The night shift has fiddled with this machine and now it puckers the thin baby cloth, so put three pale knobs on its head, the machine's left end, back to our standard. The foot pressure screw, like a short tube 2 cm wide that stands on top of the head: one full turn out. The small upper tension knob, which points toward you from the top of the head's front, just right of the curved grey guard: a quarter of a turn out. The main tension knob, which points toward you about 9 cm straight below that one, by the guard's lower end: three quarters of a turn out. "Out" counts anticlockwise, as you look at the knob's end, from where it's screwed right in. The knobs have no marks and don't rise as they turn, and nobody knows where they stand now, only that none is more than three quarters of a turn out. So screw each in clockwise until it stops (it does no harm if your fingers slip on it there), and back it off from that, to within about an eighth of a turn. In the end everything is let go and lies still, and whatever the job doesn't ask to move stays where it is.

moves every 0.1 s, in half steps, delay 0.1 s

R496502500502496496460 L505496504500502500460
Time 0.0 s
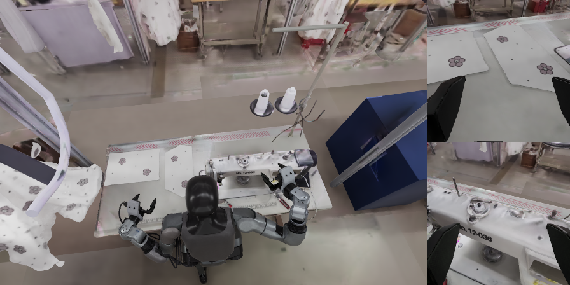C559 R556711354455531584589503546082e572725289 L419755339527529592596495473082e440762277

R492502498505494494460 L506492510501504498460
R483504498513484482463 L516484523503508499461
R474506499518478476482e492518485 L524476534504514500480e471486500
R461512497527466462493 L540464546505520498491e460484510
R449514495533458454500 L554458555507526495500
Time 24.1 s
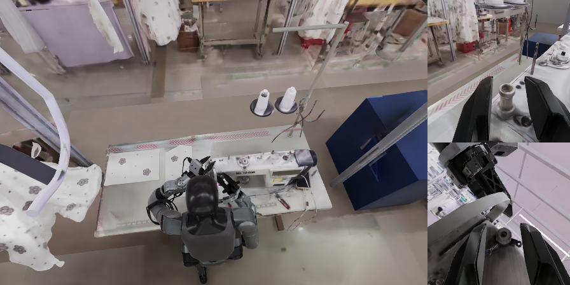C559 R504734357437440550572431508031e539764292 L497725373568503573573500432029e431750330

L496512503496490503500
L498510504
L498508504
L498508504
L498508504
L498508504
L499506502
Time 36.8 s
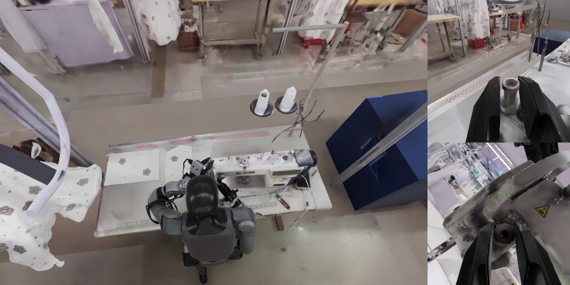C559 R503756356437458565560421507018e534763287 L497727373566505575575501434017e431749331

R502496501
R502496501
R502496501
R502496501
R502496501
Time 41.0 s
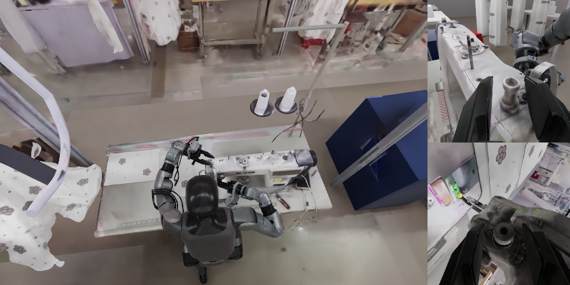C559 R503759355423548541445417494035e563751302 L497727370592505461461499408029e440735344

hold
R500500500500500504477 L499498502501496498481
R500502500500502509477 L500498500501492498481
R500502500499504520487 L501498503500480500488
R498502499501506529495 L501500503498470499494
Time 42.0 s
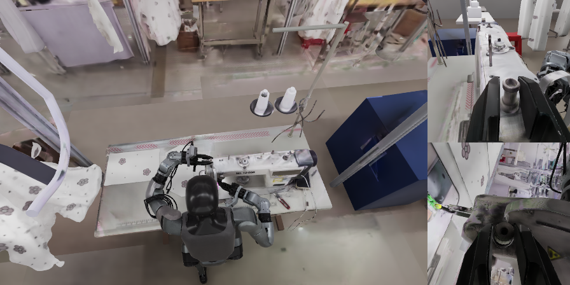C559 R503758355413510549488401499018e552758292 L498727371600504504504500400017e429742334

R497500501493512561500 L497500505499434502500
R497500501492514563500 L497500505500434500500
R497500501489514564500 L496500505500432500500
R498498499488514561500 L496500505500434500500
R498498499487512558500 L496500505500438500500
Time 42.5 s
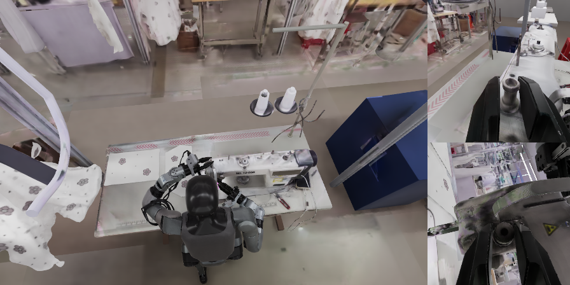C559 R503757356423474558535406504018e540762288 L497727372585505552552501414017e427747329

R498498499489510550500 L496500503500448500500
R497498501490508544500 L496500503501456498500
R497498501492504530500 L496500503501470498500
R497498501494504522500 L497500501501480498500
R498498499497502512500 L497500501498488499500
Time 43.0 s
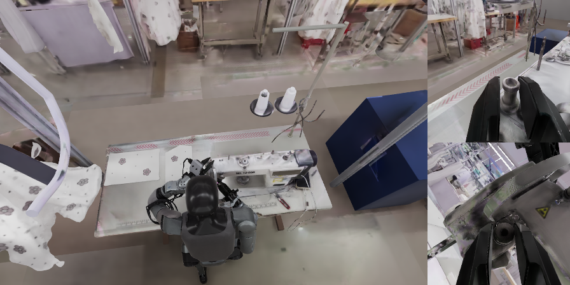C559 R503756356436458564559420507018e534763287 L497727373567505574574501433017e431750331

R498498499498502508500
R497498501
R497498501
hold
hold
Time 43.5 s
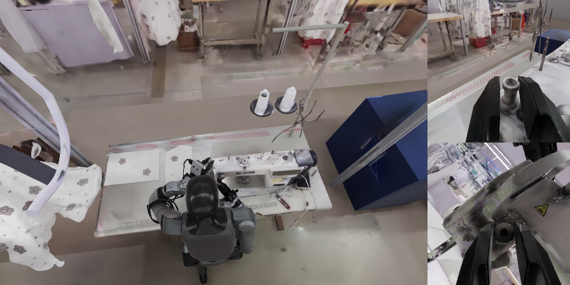C559 R503756356437457565561421507018e534763287 L497727373565506576576501435017e432749331

hold
hold
hold
hold
hold
R498500499499500497517 L500498500501500498514
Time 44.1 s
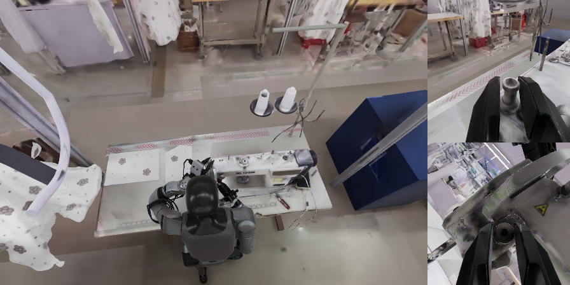C559 R503756356438456565562422507018e533763287 L497727373565506576576501435017e432749331

R498500499501500498517 L500498500501500498514
R495498496500496500512 L498500504501498498510
R495498496 L496502503
L496502503
hold
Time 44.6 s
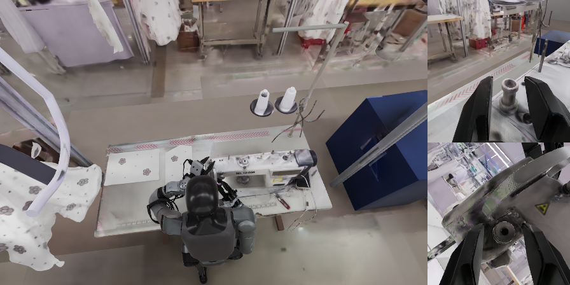C559 R503756356438457566562422507035e533763287 L496726373565505576576501435029e432750331

hold
hold
hold
R500500500503498490500 L502502501500510500500
R500502500505496480500 L503500499500520500500
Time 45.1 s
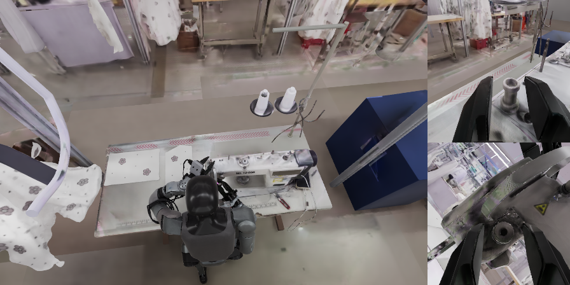C559 R503756356438458566561421507035e535763287 L497727373566504575575501434029e431749330

R500500500511492454500 L500500500500544500500
R500502500516488434500 L501498498500564500500
R501502503518484416500 L499496497500582500500
R503500504518482411500 L500494496501592498500
R503498504516482406500 L498496495501596498500
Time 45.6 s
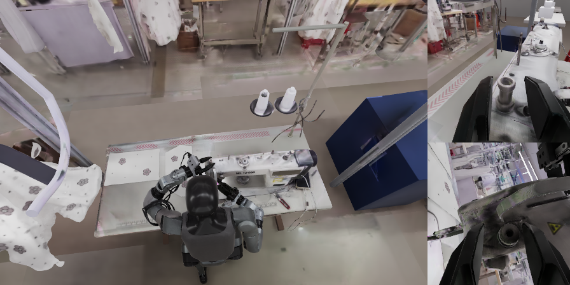C559 R502758355416489553515401504035e545760290 L498726371594504535535500406029e428746330

R503496504514482407500 L496504494500598500500
R505494504511484412500 L495508496499592502500
R506494505508486419500 L493512497496586503500
R503494504504490442500 L492512498496562503500
R503494504501496461500 L489510499498540504500
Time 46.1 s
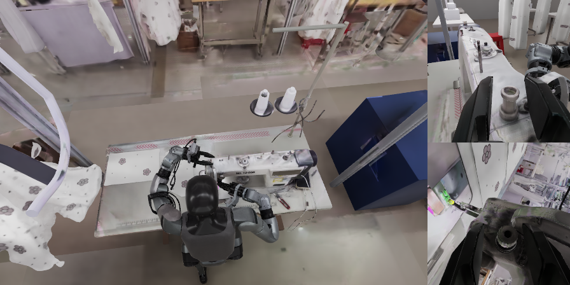C559 R503759354419542540451413494035e560754298 L499726370595504468468500405029e436738341

R503496504500502482500 L491506500499520502500
R504496506501502494500 L496498498500508500500
R505496509 L498494499
R505496509 L499490497
R505496507 L499490497
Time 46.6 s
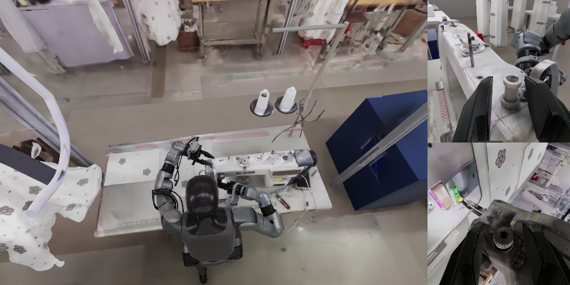C559 R503759354422549539445416495035e563751302 L498728370592505461461499408029e440735344

R505496507 L499490497
R505496507 L499490497
R504498506 L501492498
R503498504 L500496500
hold
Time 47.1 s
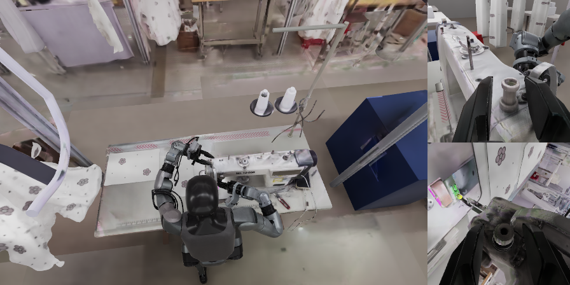C559 R503759355422548540445416494035e563751302 L497727369592504461461499408029e440735344

hold
hold
hold
R500500500500502504477 L500500500500496500481
R500502500500502509477 L499500502500492500481
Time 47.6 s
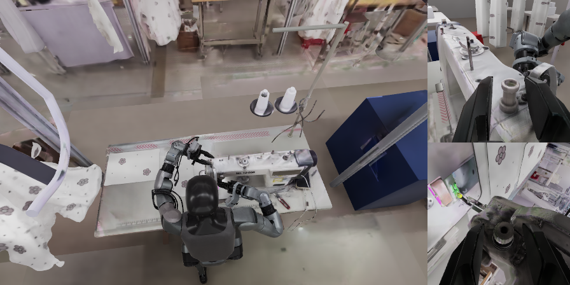C559 R503759355422548540446416494026e562752301 L497727370592504461461499408023e439735344

R500502500499504520487 L500500500500480500488
R499502502501506529494 L501500503500472500494
R497502501500508542494 L501500503500456500494
R497502501500510551494 L500500504500448500494
R497500501497512556504 L501500503500438500504
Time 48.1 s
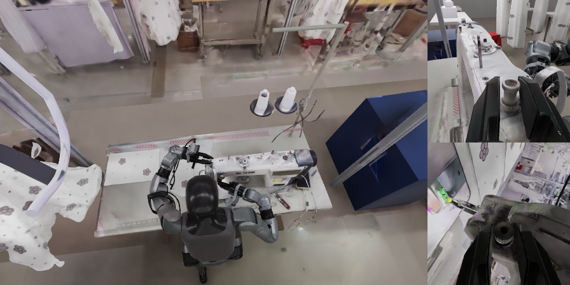C559 R503758355415527545469405497019e556756295 L498727370599504485485500401017e433739339

R497500501497514561500 L500500504499436502500
R497500501495514562500 L500500504499434502500
R497500501494514564500 L498500504499434502500
R497500501490512562500 L497500505500434500500
R498498499489512564500 L496500505500434500500
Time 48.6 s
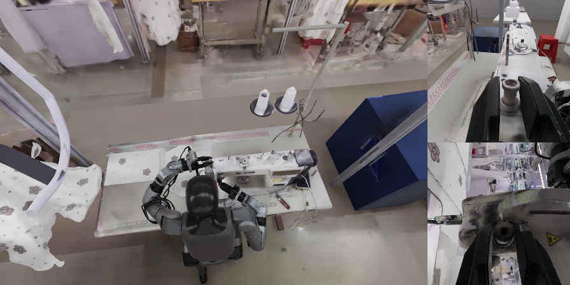C559 R503757356417488554516401501019e544761289 L497727372594505534534500406017e427745330

R498498499488512563500 L496500505500436500500
R498498499486512562500 L496500505500436500500
R496498498488508552500 L496500503500446500500
R496496498490506544500 L495500502500456500500
R497496496493504532500 L496500503501470498500
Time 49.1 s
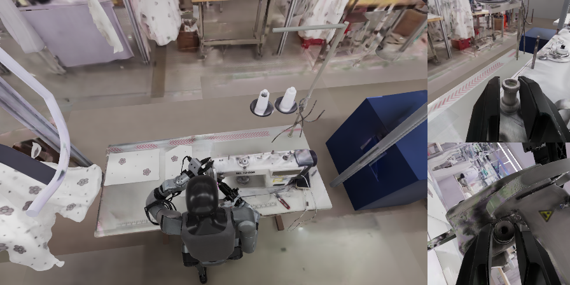C559 R503757356432462563553416506019e535763287 L497727373571506570570501429017e429749330

R497496496493504523500 L497500501501480498500
R498496499498502514500 L497500501501490498500
R498496499497502510500
R498496499499500506500
R496496498
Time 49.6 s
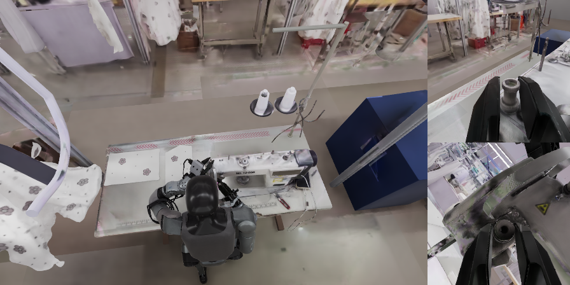C559 R503757356437458565560420507019e533763287 L497727373565505575576501434017e432750331

R496496498
R498496499
R498496499
R498496499
hold
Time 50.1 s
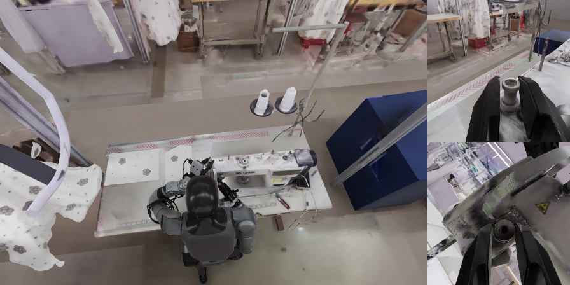C559 R503757356438458566561421507019e533763287 L497727373565505575576501434017e432750331

hold
R498498499502500501517 L500500500501498498514
R498498499502500501517 L500500500501498498514
R498502499501498498512 L499502502498498499510
R496504498 L496502503
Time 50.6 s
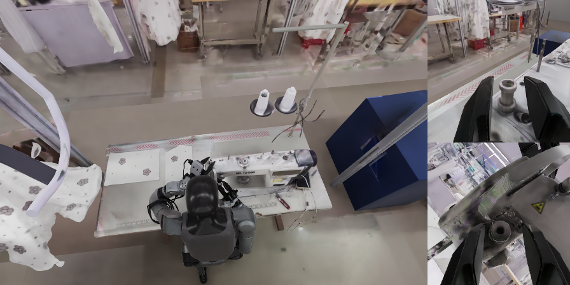C559 R504756357439456566563422506035e533763287 L497726373565504575575501434029e432750331

R496504498
R498504499
hold
hold
hold
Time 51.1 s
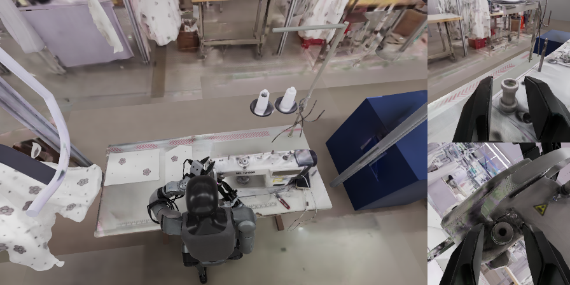C559 R503756356438457565562422507035e533763287 L496726373565505576576500435029e431750331

L500500500500510500500
L501500498500520500500
L504502497500544500500
L504498497503564499500
R500502500 L501496498503582499500
L499496497501590498500
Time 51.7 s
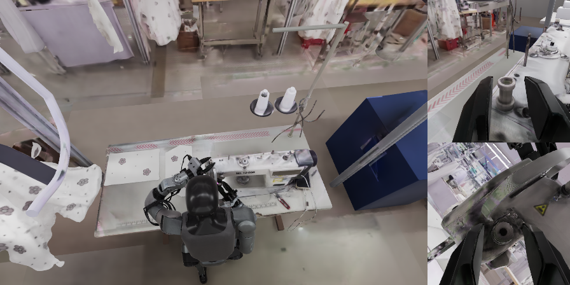C559 R503756356438457565562421507035e533763287 L498727371588505547547500412029e428747330

L498498495501596498500
L499506493500598500500
L496510494499592502500
L496516494498586504500
L493516497498562504500
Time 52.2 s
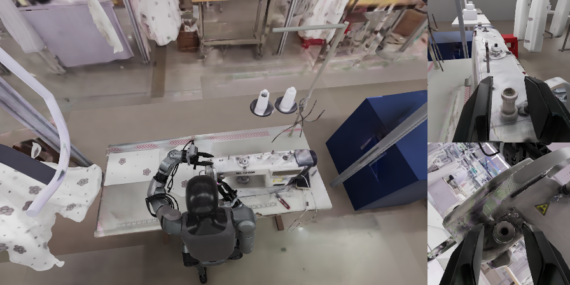C559 R503756356438457565562422507035e533763287 L498725370598503478478501402029e433739339

L494516499498542504500
L492510498500520504500
L499504497501510503500
L500500496
L502496496
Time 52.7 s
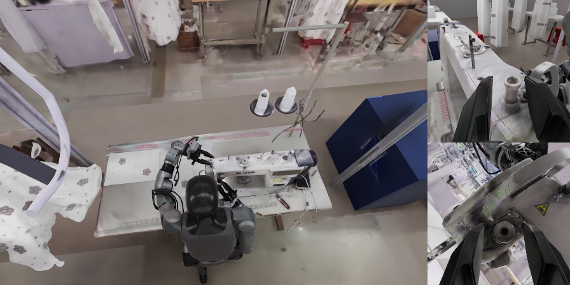C559 R503756356438457565562422507035e533763287 L497727370592504462462498408029e440735344

L502496496
L502496496
L502496496
hold
hold
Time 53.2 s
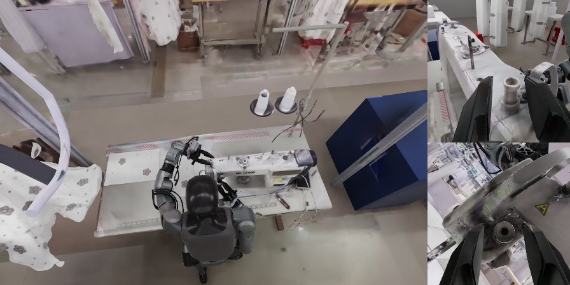C559 R503756356438457565562422507035e533763287 L497727370592505461461499408029e440735344

hold
hold
hold
R500500500500500496477 L500500500500496500481
R500500500502500492477 L500500500500492500481
R500500500504498482487 L499500502500480500488
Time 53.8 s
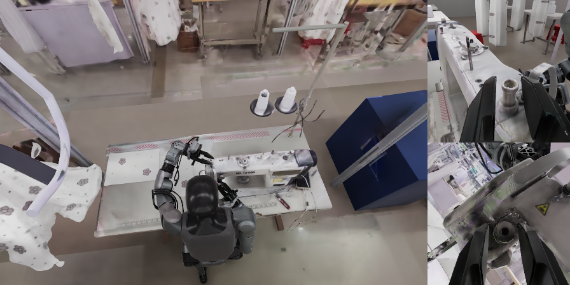C559 R503756356437457565561421507019e534763287 L498727370593506462462500407017e439736343

R498502499507494472494 L498500504499470497494
R498502499509492458494 L498500504499456497494
R498502499511490450494 L500500504498446499494
R498502499511488441504 L497500505499438502504
R498502499510488438500 L497500505499436502500
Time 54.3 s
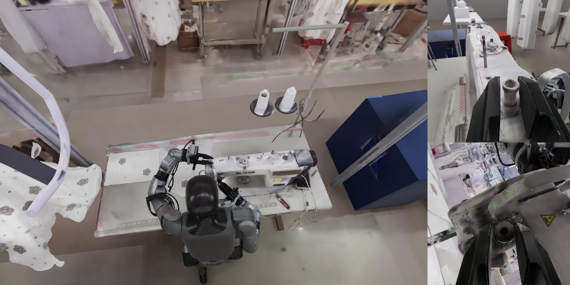C559 R503757356423475558534406504019e540762288 L498727371600504494494500400017e431741337

R498502499510488438500 L497500505498434499500
R498502499509488440500 L496500505498434499500
R499504497507486439500 L496500505498432499500
R501502498505486438500 L494500504499434502500
R501502498504488440500 L494500504500436500500
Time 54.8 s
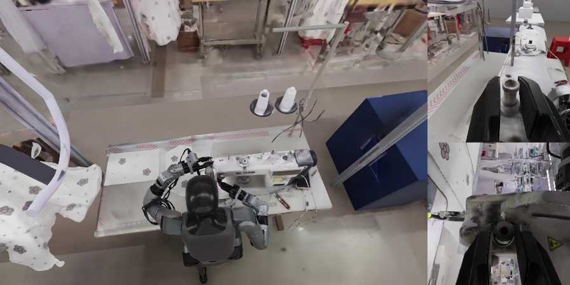C559 R503758356413511549487401498019e551759292 L498727372590505543543501410017e427747329

R501502498502488441500 L494500504500438500500
R501502498501492452500 L494500504498446499500
R501502498499492460500 L495500502498456499500
R503500499499496475500 L495500502499470497500
R502500496499496484500 L496500500499480497500
